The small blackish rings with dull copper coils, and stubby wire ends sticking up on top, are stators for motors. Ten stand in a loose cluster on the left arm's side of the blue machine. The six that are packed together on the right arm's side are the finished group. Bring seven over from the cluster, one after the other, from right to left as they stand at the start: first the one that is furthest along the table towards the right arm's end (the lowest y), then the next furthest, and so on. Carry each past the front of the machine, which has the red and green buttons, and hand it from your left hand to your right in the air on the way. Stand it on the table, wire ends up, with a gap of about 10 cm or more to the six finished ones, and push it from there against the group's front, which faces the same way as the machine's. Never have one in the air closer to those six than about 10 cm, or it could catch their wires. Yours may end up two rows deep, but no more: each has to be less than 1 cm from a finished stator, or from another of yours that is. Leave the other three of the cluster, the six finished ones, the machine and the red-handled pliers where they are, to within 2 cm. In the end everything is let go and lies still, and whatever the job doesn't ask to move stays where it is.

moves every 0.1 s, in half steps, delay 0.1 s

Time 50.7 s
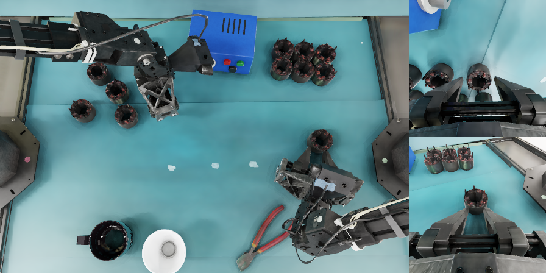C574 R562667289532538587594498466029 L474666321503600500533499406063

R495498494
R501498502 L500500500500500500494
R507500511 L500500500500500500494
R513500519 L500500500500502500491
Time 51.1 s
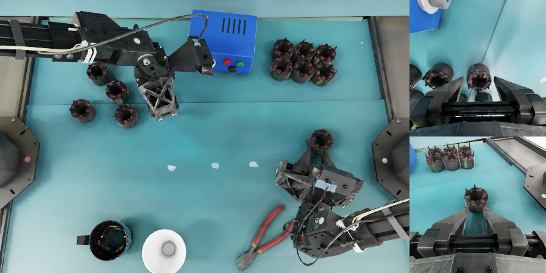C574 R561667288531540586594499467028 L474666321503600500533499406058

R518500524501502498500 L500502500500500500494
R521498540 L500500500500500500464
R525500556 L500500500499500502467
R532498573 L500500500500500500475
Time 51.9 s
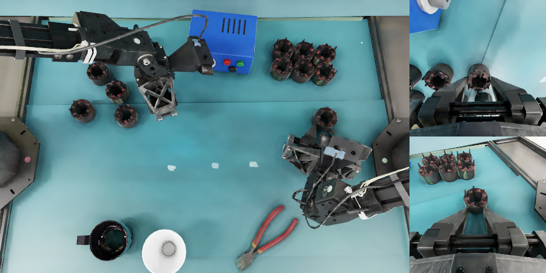C574 R567666303530541586595499468029 L474666320503600499533499406046

R543500584 L506452502
R540500575 L510434503
R536500567 L511422505504500495490
R529500549 L515416500504500495490
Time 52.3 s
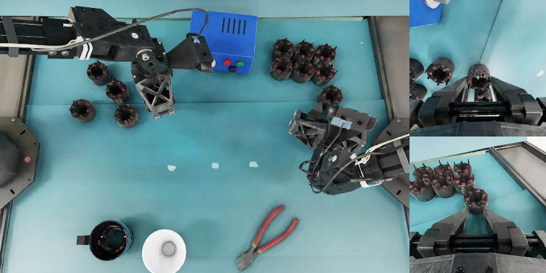C574 R571666318530541586594499467028 L473660320500600498533498406046

R527500535 L518412497502500494490
R521500521 L535422488502500492490
R519502514 L549434477502500492490
R512496493 L563454465502502492490
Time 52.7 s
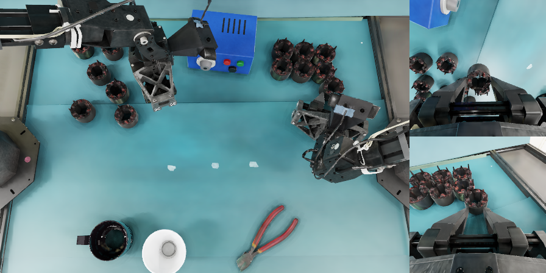C574 R572666321530541586595500468028 L476649319501600499534499406046

R504488474 L566470462
R489480453503498497500 L564486463
R471476439504492499500 L560490466
R469480445504490499500 L549490475
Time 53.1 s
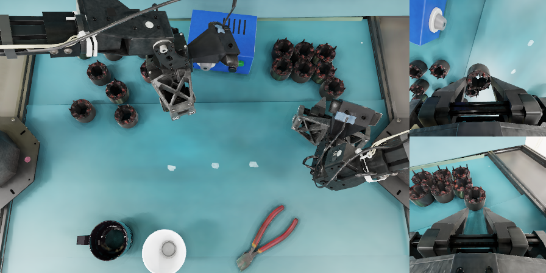C574 R571664316530540587595499468028 L485647313502600499533498406046

R461480449505488497536 L547490477
R454478453505484497536 L549490475
R453478454507482498522 L547490475
R446480457507480498505 L548490473
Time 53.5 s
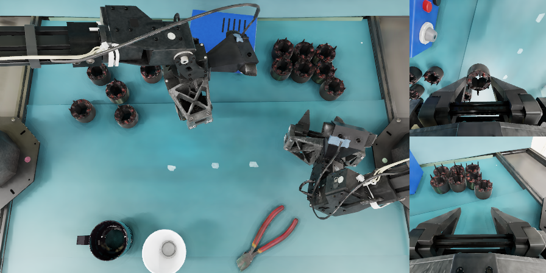C574 R564660306522538590597500476061 L492647310502600499533498406046

R442480457507478498500 L548490473
R443482462507480498500 L545488476
R441482461509480499500 L542486477
R437482460509478499500 L542486479
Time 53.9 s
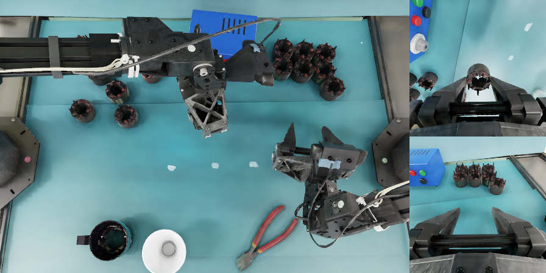C574 R553656298510535593599501489063 L498648306502600499533498406046

R441484461509478497500 L537486480
R438484462509478499500 L535486481
R431484464509478499500 L533486481
R432486469509478499500 L532484483
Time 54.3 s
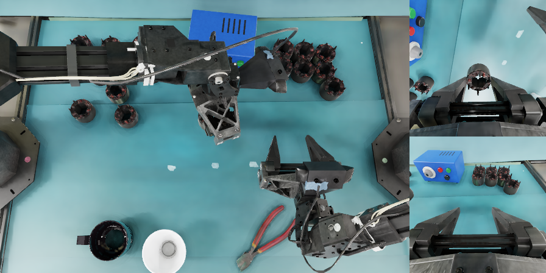C574 R543653291498532595600501502063 L503648303501600499533499406046

R429486472509478499500 L528484483
R423488477509478499500 L528482483
R426488482509478499500 L526484485
R433492486506480500500 L523482486
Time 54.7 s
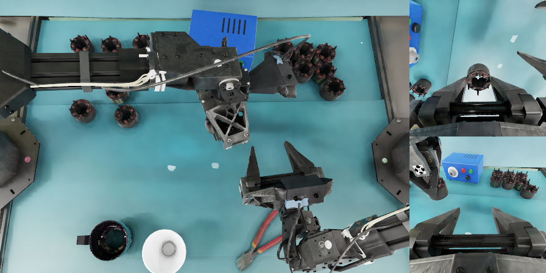C574 R530650287486528595599500515063 L507648301501600499533499406046

R444494491506482500500 L518484489
R452496498504486499500 L516482490
R460498500504488499500 L516480490
R468500503504490501500 L515482492
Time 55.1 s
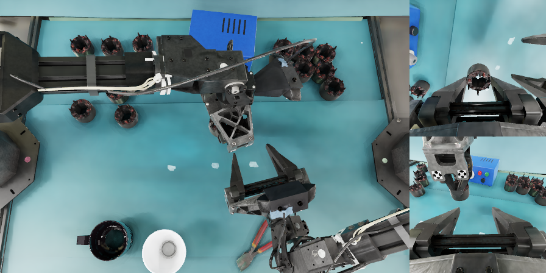C574 R522648284476526593597499525063 L509649300501600499533499406046

R477502506504494499500 L512482493
R479502506502496499500 L511484493
R478502504502494499500 L512482493
R478500504504494501500 L511482491
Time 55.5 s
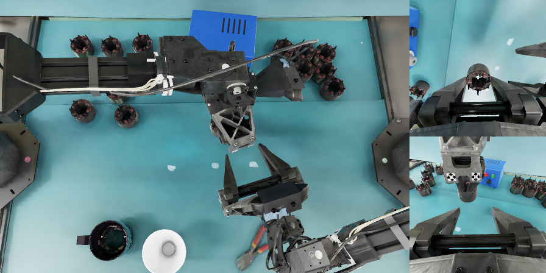C574 R518648284472525593596499530063 L509649300501600499533499406046

R478502504504494501500 L512482493
R480502504502494499500 L510486495
R486502506 L506488495
R489502507 L505488497
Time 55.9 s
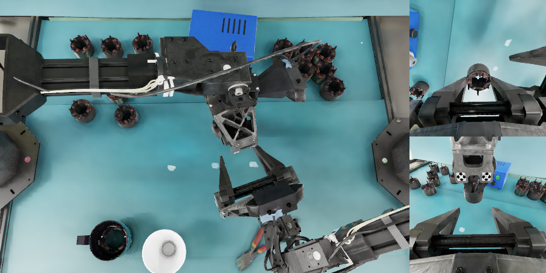C574 R516648284468524592594498533063 L510648299502600499533498406046

R492502506 L506488495
R494502506 L505490497
R496504507 L503490497
R496502507 L502492499
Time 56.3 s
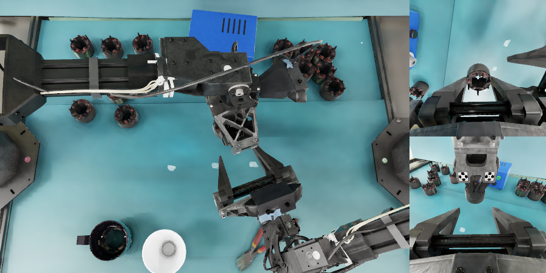C574 R515647284468524592594498534063 L510647299503600499533498406046

R494502505 L502494501
R497502503 L501494502
L500494500
hold
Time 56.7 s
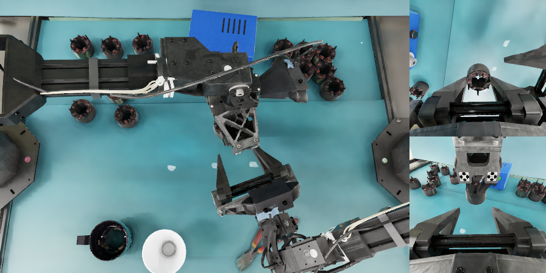C574 R515648284468524592594498533063 L511647299503600499533498406046

L500496500
L500496500
L499496502
L499496502
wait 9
R491500522
R484502545
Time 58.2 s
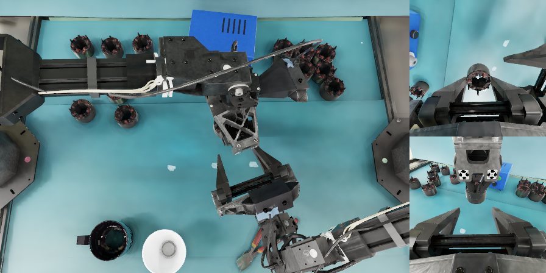C574 R514648285468524592594498534063 L511647299503600499533498406046

R479500563
R480500567
R485498556
R490500541
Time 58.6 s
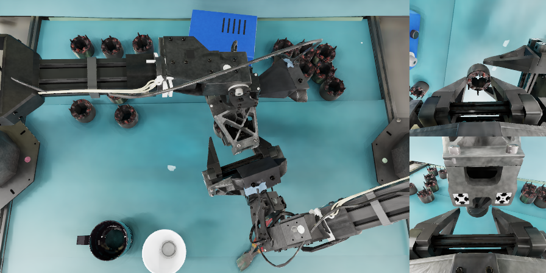C574 R510648296469524592595499532063 L511647299503600499533498406046

R498498520
R502498507
R504498501
R504498501
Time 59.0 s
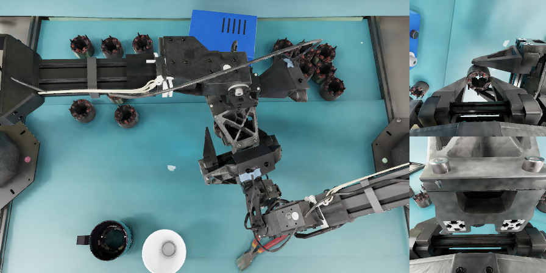C574 R509648298469524592594499533063 L511647299503600499533498406046

R504498501
R504498501
R502496501500500500460
R501496498499500502460
R500496500499500502471
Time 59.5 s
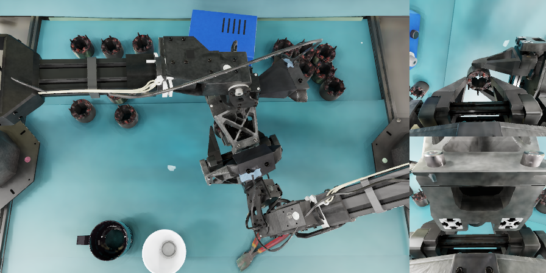C574 R509648299468524592594497533044 L511647299504600499533498406046

R500496500499500502478
R500496500499500502478
R500496500499500502478
L501502498499500502514
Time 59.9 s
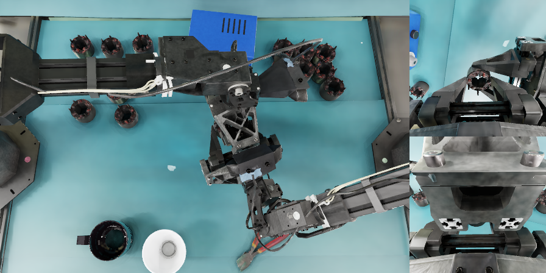C574 R509648299468524592594497533044 L511646299504600499533498406046

L500502500501500502512
L502502501500500500509
L504502501
L504504501
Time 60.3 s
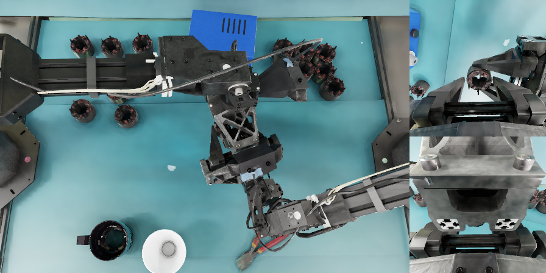C574 R510648299468524592594498533044 L510646299503600499533498406056

hold
R500508500 L502488501
R500518500 L499476502
R500530500 L499460504
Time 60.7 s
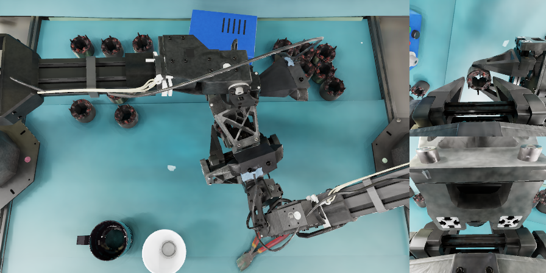C574 R509648299468524592594499533044 L511645299504600500533498406056

R501540498 L498448506
R517536493 L486452519
R531530487 L476462532
R551528482502504494490 L458476550500494500500
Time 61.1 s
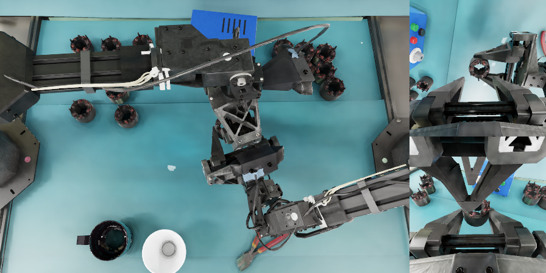C574 R511651299468524592595500533044 L510639300503600500532499405056

R564522482501508496490 L442488560499488502500
R558518486501508496490 L446496555500488500500
R559514493499512496490 L444502552500484500508
R562512496499518498490 L441510551500482500508
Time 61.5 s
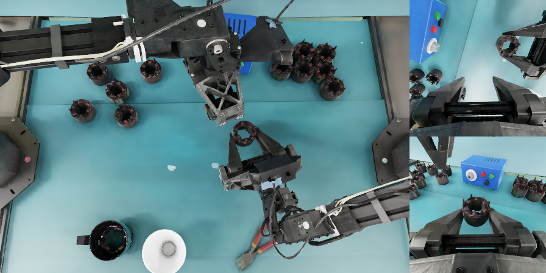C574 R521655296473524593596499528044 L501636310503600500539498408060

R563510498499520498490 L438512554499478502500
R565510501499520498490 L434512557500476500500
R566510503499520498490 L433514555499474502500
R566510503499520498490 L436516554499476502500
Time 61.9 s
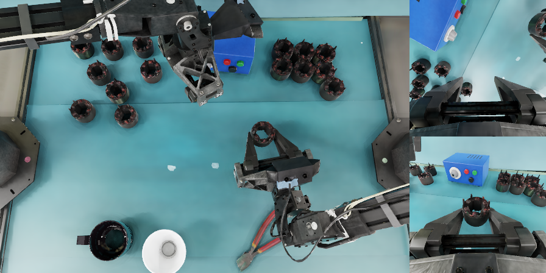C574 R530656297484525595599500517044 L492638318504600500549498413063

R568512504499520496490 L434516553499476502500
R568512504499522498490 L434518553499476502500
R566512503499520498490 L434516553499476502500
R566516503499522496490 L436524552499474502500
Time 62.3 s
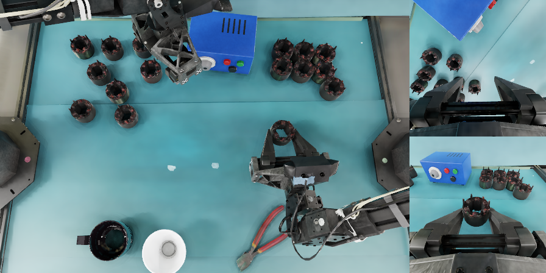C574 R541657297496527596600500504044 L481639328504600501561498421063

R564522503499522496490 L436532552499474502500
R560524503499520496490 L442534547499476502500
R544520501500512494490 L457526531499484502500
R535528500500512492490 L473534515497486503500
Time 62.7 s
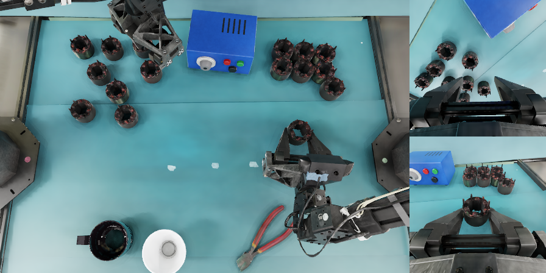C574 R550659298507528596600502492044 L472643337504600502572498431063

R529534500500512494490 L481542507497486503500
R529538502500514494490 L484546505497484503500
R524534503500512494490 L484546505497486503500
R518530503500512494490 L482546503496488505500
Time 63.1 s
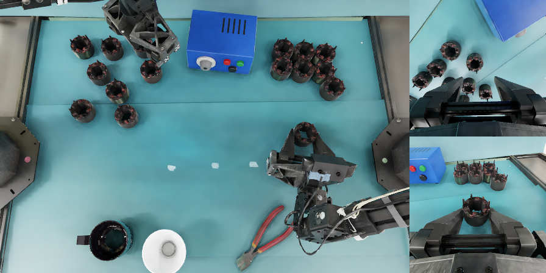C574 R554662298513529595599501486044 L470646339505600503577498437063

R514524502500510494490 L485540500496492505500
R511522503502508494490 L488538498496492505500
R508520500501508496490 L490538497496492505500
R508520500499510496490 L490540497496490505500
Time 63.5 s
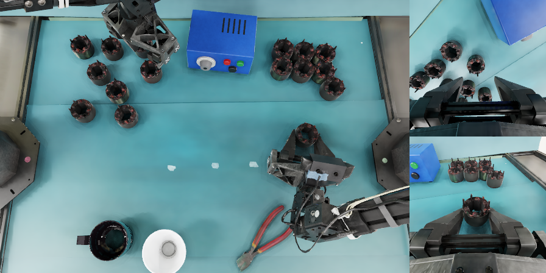C574 R555665298517529594598500482044 L469649339506600503580497440063

R508520502499510496490 L489540497496490507500
R508518502501508496490 L486536498496492507500
R506516502501506496490 L489530497496496507500
R506512500501504496490 L489524497496498505500
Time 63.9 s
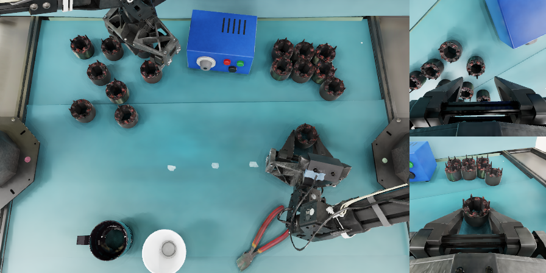C574 R555666298521530593598500478044 L469652339505600503583497444063

R508510502502504494490 L489524497496498505500
R508512502502502494490 L489524497496498505500
R508512502502502494490 L489522497496498505500
R504508501 L490516499
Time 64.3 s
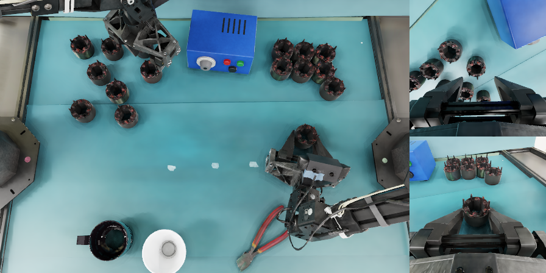C574 R556667298522529593597499477044 L468654339504600502583498445063

R502504501 L494510500
L498506499
hold
hold
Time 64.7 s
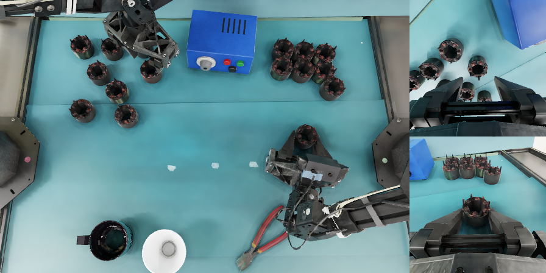C574 R556667298523529593597499477044 L468655339503600502583498445063

hold
hold
R500500500500500500517 L499518502
R502500501500500500517 L498536506
R500500500500500500513 L501546504
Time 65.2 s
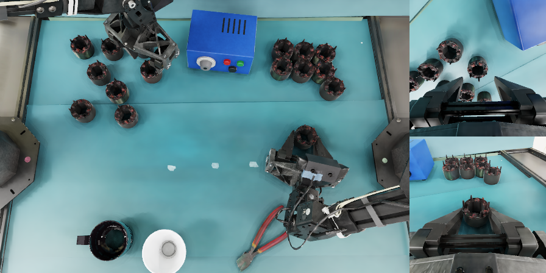C574 R556667298523529593597499477052 L468657339503600501584498445063

L501548504
R496498480493500502500 L499540502
R489496459487500502500 L500528500
R485494452482500505500 L500514500
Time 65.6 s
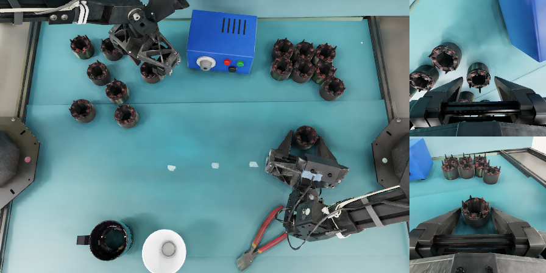C574 R556668297524530592597498476059 L468665340503600501584498446063

R484492451481498507500 L500506500
R489492467486498506469
R491494481492498506469
R495496490497498503482
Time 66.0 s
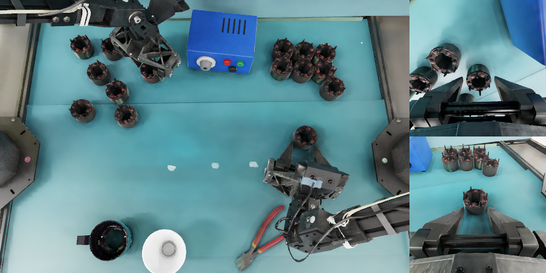C574 R555667291524538590597497475039 L467666340503600501584498446063

R496496493
R496496493
R496498493
R497498495
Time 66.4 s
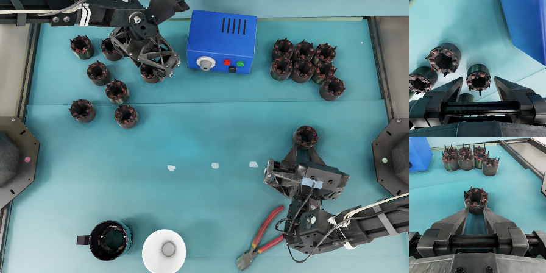C574 R555667291524538589597498476029 L467666340503600501584498446063

R501498502 L502498501500502500494
R507498511 L500498500500500500494
R513500519 L500500500500500500491
R518500524 L500498500500500500494
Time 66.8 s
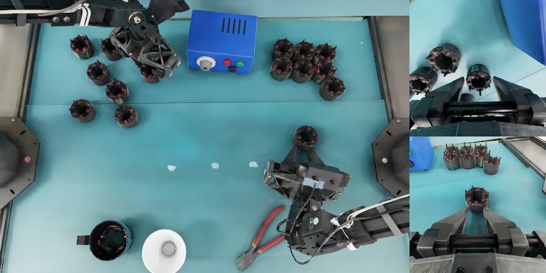C574 R554666290522540589597499477029 L467666340503600501584498445057

R519500541 L502500501500500500464
R519500556 L502498501500500500467
R524500572 L500500500500500500475
R526500581 L502498501500500500475
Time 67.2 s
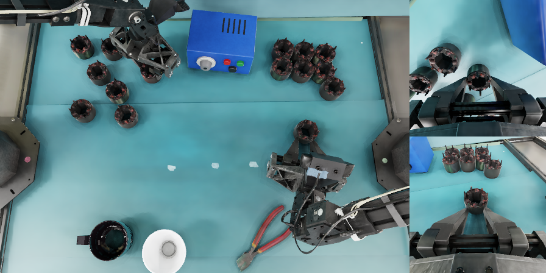C574 R556666296520540589598499478029 L467666340503600501584498445046

R529500584 L500492500500500500475
R529500584 L502482501
R531502585 L502468501
R531502585 L505452504
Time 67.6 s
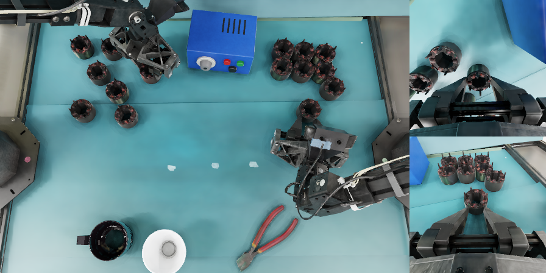C574 R559666309520540589598499478029 L467666339502600500584499445046

R529502576 L509432505
R530502568 L510422507504500495490
R525502549 L513412498504500495490
R522500538 L516406488504500495490
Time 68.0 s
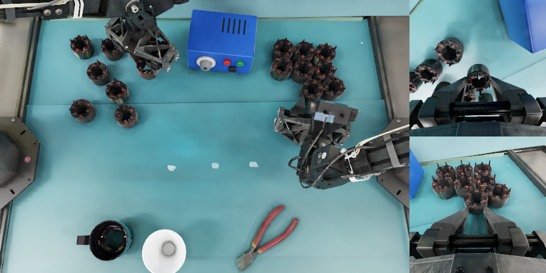C574 R561666320521540589597499478029 L466658339501600500584499445046

R518502522 L531420466504504495490
R517502513 L547440443504510495490
R515502511 L550460440504512495490
R510498495 L554470439504516495490
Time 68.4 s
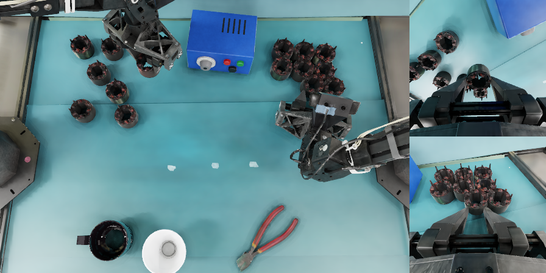C574 R562666323520540589598499478029 L470649333500600500583499444046

R506492481 L559474443504516493490
R506492475 L556482448504516495490
R488484457502498499500 L560490447501518496490
R476480442502494499500 L566494449501520498490
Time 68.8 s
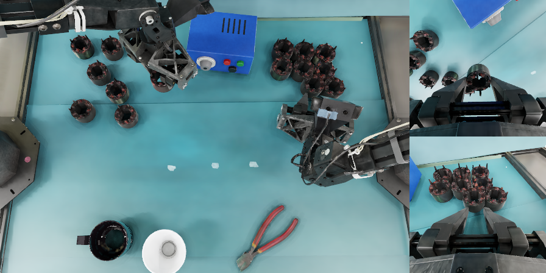C574 R562665319522540589597499477029 L479646324502600500577499436046

R473480444502492499500 L561494452501518498490
R464478445504486499535 L561494452501518498490
R457476447506484500535 L563494452501518496490
R452476446506482500522 L563494452501520496490
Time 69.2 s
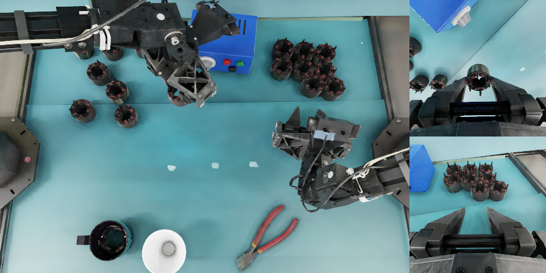C574 R555661308514538591599499485060 L489647315502600500570499428046

R447476446508480500500 L558492453501520496490
R444476450508480500500 L555492456501520498490
R443478453509480499500 L552492459501520498490
R439480454509478499500 L547492462501520496490
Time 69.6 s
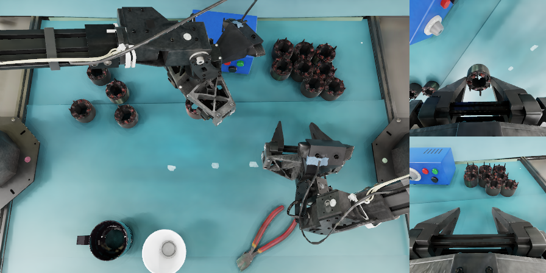C574 R547656300504535594600501495063 L497647309502600500562499422046

R437482454509478499500 L545490463501520496490
R439482454509480499500 L543488467501520496490
R433484459509480499500 L538488470501520496490
R429484466511478499500 L534488471501520496490
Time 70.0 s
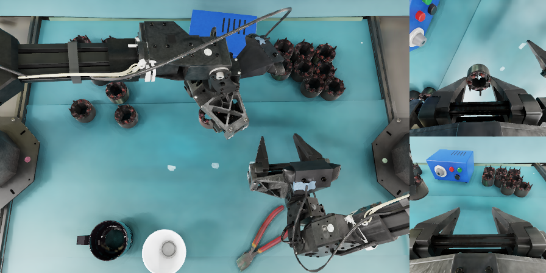C574 R535652291491531595600500510063 L504648304502600499552499415046

R430486470509480499500 L533488474501520496490
R453492484506486500500 L523486480501514496490
R457494489506486500500 L519486485501512496490
R457496491506486500500 L519486487501512496490
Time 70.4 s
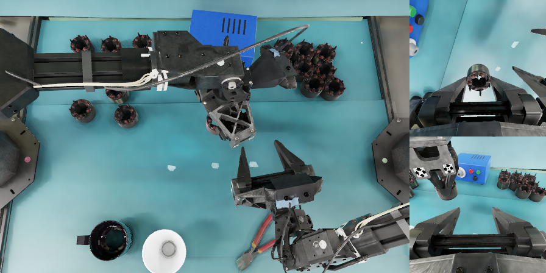C574 R526650287482528594598500519063 L507648301501600499545499411046

R457496491506486500500 L517488486501512496490
R461498492506486500500 L515486484501512496490
R468500495504488499500 L515486486502512494490
R477502499504494499500 L512484487502508494490
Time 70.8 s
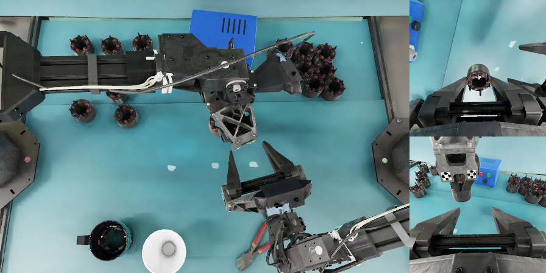C574 R520648285474526593596499527063 L509648300501600499539499408046

R480502498502494499500 L513484491502508494490
R479502502504494499500 L513484491501508496490
R479502502504494499500 L511486491501508496490
R479502502504494499500 L510486488501508496490
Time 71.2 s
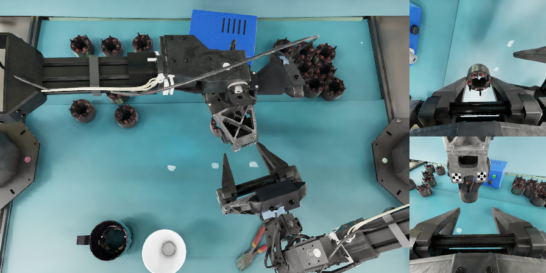C574 R517648284471525593595499530063 L509648300501600499537499407046

R480502502502494499500 L509486490501508496490
R484504504 L509486490501506496490
R490504505 L509484490502504494490
R494504506 L509484490502504494490
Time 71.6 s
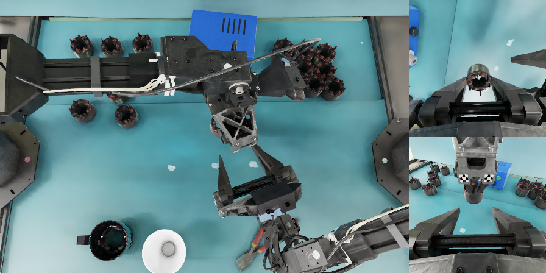C574 R515647284468524592594499533063 L510648300501600499535499406046

R494504506 L509486492
R494504506 L506486495
R494504506 L504486499
R496504507 L501490502
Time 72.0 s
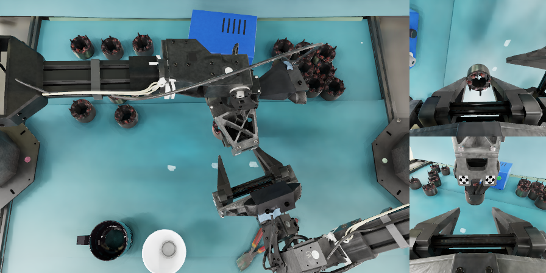C574 R515648284468524592594499533063 L510648298502600500533499406046

R499504504 L501490502
L502490501
L499492502
hold
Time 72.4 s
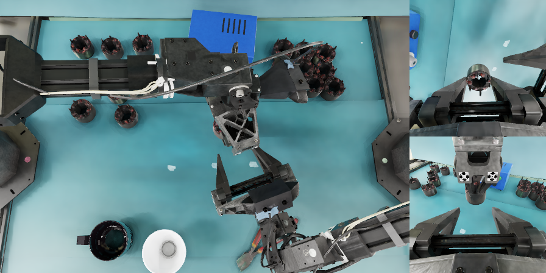C574 R515648285468523592594498533063 L511647299503600500533499406046

hold
hold
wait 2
R491498522
R483498543
